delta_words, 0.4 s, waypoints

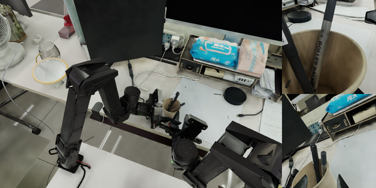R 152 611 382, 18 4 98, 87 46 -18, 34. L 117 683 443, 98 21 0, 1 -1 -100, 64. Camera 726, 0 78 62, 100 0 0

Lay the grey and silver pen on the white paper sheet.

R right 3 down 1 away 22 tipaway 0 close 1 L close 2
